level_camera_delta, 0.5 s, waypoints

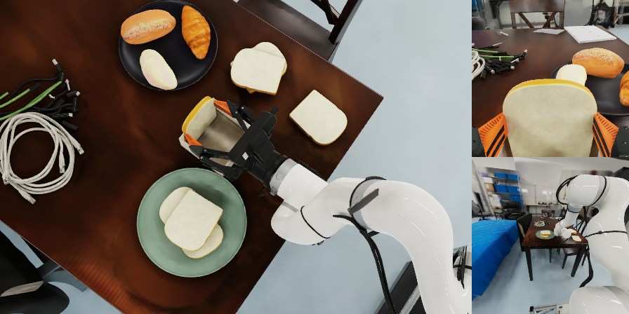R -92 1346 436, -78 17 61, 62 0 79, 97. Camera 1429, 0 97 25, 100 0 0

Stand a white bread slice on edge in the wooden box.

R499503503500500500523
